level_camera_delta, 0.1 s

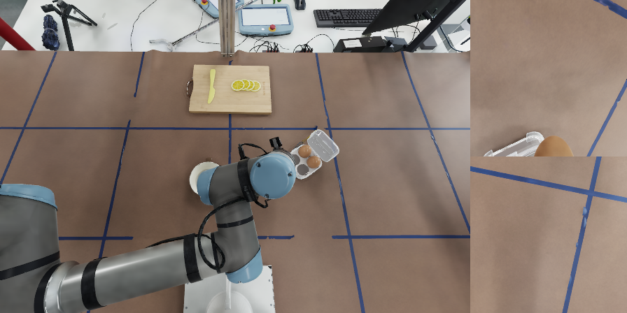R 750 509 208, 1 100 -4, 98 0 19, 88. L 159 594 217, 29 86 43, -30 -35 89, 42. Camera 689, 1 94 35, 100 -1 0

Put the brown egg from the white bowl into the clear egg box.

L528493505493485463490
